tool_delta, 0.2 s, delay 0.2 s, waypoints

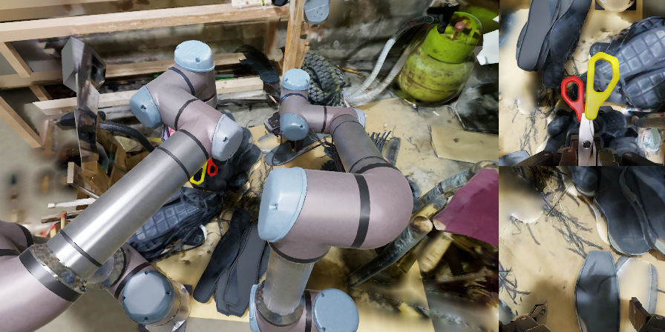R 149 875 640, 3 100 3, -52 -1 86, 87. L -101 697 494, 1 100 -1, -100 1 8, 18. Camera 1001, 2 85 53, 100 -2 0

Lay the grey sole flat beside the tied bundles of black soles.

R520523532501504505500 L505514494499499501482
